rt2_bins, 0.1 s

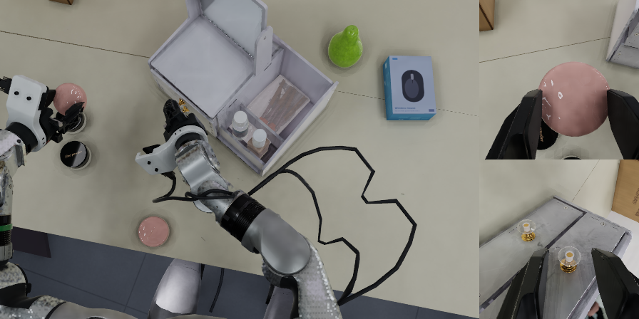R 362 196 92, 64 51 -58, 26 56 78, 34. L 316 366 137, 81 -12 -57, -15 -99 1, 46. Camera 141 14 853, 21 6 -98, 28 -96 0

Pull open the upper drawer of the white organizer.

0 130 128 127 128 128 128 145 128 128 128 128 128 128 117
